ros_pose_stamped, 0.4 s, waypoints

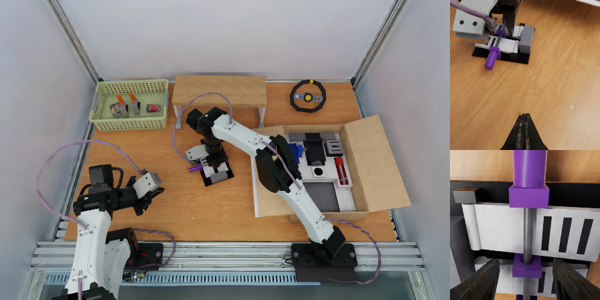R 328 47 33, -3 1 -100, 93 36 -3, 43. L 168 208 136, 42 -70 -58, -86 -51 0, 0. Camera -167 3 961, 50 0 -86, 0 -100 0
right_pose: {position: {x: 0.3276, y: 0.0474, z: 0.0325}, orientation: {x: -0.567, y: -0.823, z: 0.007, w: 0.016}}
right_gripper: {position: 0.0435}
left_pose: {position: {x: 0.1680, y: 0.2078, z: 0.1360}, orientation: {x: 0.771, y: -0.440, z: 0.402, w: 0.226}}
left_gripper: {position: 0.0000}

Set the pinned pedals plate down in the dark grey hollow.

right_pose: {position: {x: 0.3274, y: 0.0512, z: 0.0319}, orientation: {x: -0.564, y: -0.826, z: 0.000, w: 0.012}}
right_gripper: {position: 0.0052}
left_pose: {position: {x: 0.1680, y: 0.2078, z: 0.1360}, orientation: {x: 0.769, y: -0.439, z: 0.404, w: 0.230}}
